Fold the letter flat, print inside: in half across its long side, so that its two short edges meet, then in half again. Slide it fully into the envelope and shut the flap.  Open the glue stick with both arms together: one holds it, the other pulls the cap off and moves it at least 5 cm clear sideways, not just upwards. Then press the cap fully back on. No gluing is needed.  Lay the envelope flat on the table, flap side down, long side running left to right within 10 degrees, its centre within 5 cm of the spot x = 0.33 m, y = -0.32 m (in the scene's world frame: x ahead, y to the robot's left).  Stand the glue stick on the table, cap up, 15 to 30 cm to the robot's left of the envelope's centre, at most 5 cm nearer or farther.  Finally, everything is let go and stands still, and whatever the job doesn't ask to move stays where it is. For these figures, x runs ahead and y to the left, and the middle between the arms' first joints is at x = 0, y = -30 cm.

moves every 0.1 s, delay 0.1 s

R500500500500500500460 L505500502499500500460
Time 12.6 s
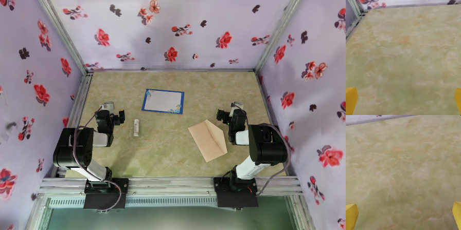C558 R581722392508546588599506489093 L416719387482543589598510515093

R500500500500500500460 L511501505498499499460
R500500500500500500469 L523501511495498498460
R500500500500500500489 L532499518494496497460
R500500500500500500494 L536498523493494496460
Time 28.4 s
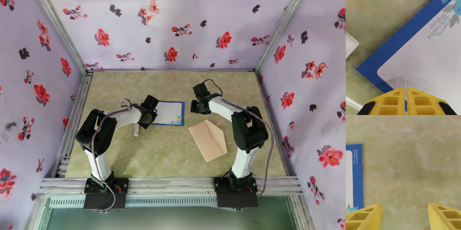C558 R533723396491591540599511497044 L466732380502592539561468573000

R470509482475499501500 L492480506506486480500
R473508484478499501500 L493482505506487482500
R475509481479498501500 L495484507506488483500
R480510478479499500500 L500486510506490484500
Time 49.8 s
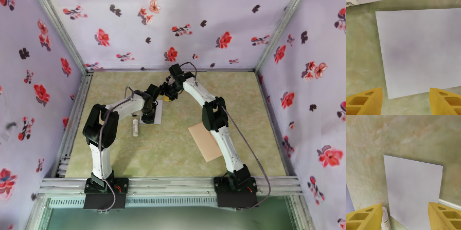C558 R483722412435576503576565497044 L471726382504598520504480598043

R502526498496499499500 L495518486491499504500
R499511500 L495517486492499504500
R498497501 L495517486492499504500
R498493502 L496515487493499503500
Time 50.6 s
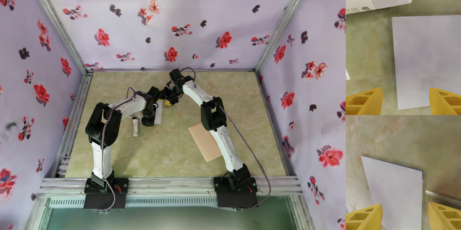C558 R484730411436577499577564495044 L470730379500599513503487599043

R499495501 L499502497
R500495500 L499502497
R499495500 L500502497
R499495501 L500501498
R500495500
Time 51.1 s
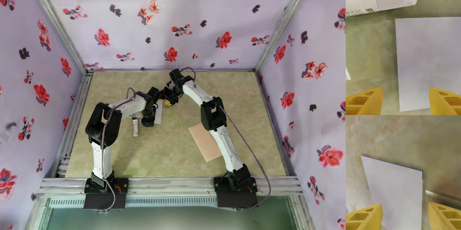C558 R484730411436577499577564495044 L470731378500599513503487599043

R500495501
R500496500
R499496500
R499496500 L501499501
R500496500 L501499501
R500496500 L501498501
R500496500 L501498502
R500496500 L501498502
R500496500 L501498502
R500494500501500500460 L501496502501500500460
R500493500501500500460 L501494502501500500460
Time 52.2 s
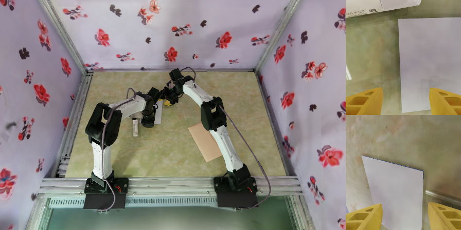C558 R484729411436577500576564495022 L470731378500599512503488599022

R502490495500500500478 L501489504500501500479
R504489489 L501485507
R508487477 L501481517498504500500
R511486469 L501480526496506500500
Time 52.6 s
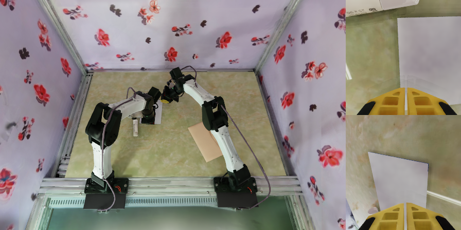C558 R486725408436577500577564495000 L471728379501599513504487599000

R512487465501499500500 L499488534493509502500
R510490468 L494500532489510504500
R506495472 L490507524488509505500
R503503476 L490510516488509504500
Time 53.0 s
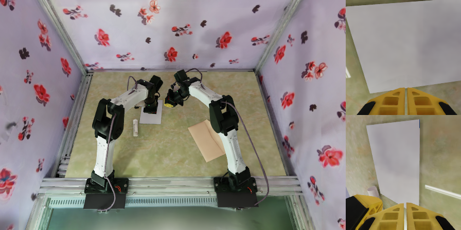C558 R492719397436577499577564495000 L473725393502599511510489599000

R501508480 L491510511489509503500
R500510484 L492510510490508503500
R500510487 L491510508492506503500
R499510491500499500500 L491511504493505503500
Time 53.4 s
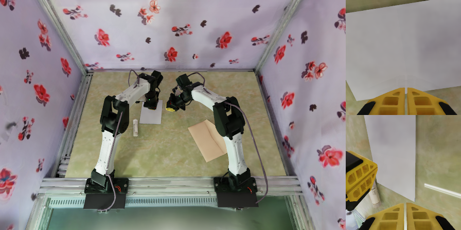C558 R493720391435576499576565497000 L473726399501600505516495599000

R498511493 L491512502493504502500
R498512494 L492512503494503502500
R499513492 L492512504495503502500
R498513493 L491513502496502502500
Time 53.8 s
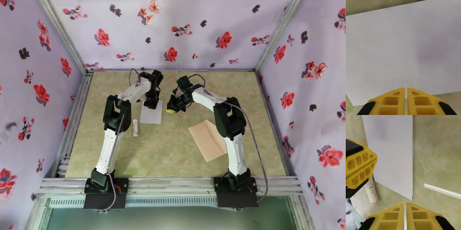C558 R494721390435576499576565497000 L473729400500600502519498598000

R497512495 L492513500496502501500
R496510497 L492511500496501501500
R497509496 L492511500497501501500
R497509496 L492511500497501502500
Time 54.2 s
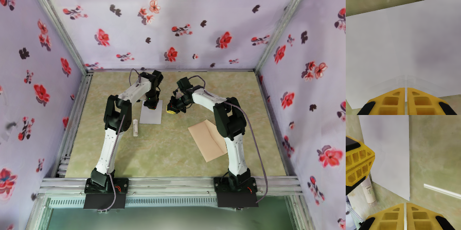C558 R494722390435576500576565497000 L473729400501600502520498598000

R497509495 L492510500497501502500
R497509495 L492510500497501502500
R497509495 L492510500497501501500
R498509495 L493509500497501501500
